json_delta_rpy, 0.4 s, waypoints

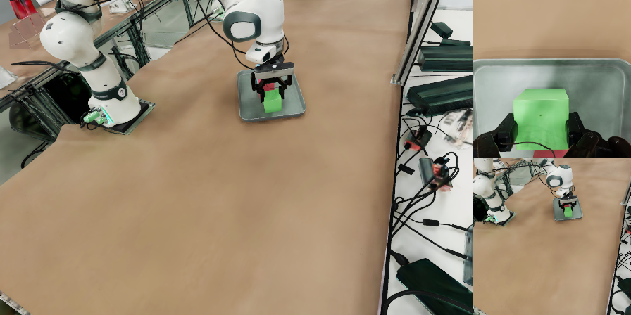R 563 223 46, 0 3 -100, -89 -46 -1, 52. Camera 838 -534 642, -35 56 -75, 90 41 -12

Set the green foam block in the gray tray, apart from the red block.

{"arm": {"position": {"x": -4.0, "y": -7.8, "z": 2.0}, "rotation": {"roll": -1.7, "pitch": -0.2, "yaw": -0.8}, "grip": 0.18}}
